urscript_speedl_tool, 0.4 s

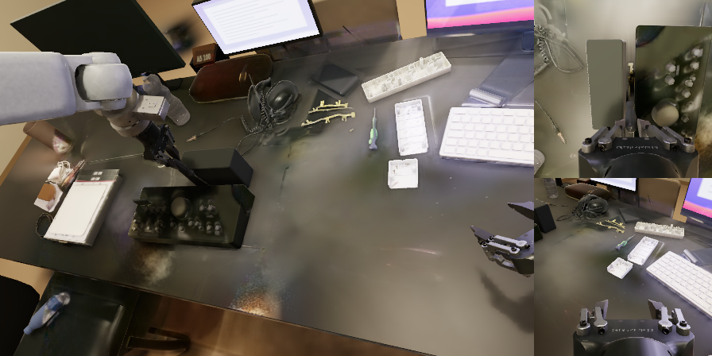R 112 552 230, -31 64 71, 92 0 40, 61. L -494 546 503, -19 98 11, -23 6 -97, 19. Camera 710, -35 76 55, 91 41 0

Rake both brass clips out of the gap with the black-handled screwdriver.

speedl(in_tool([0.000, 0.000, 0.000, 0.00, 0.00, 0.00]), a=5) # right
rq_move(101) # right
speedl(in_tool([0.031, -0.001, -0.007, 0.00, 0.00, 0.00]), a=5) # left
rq_move(255) # left
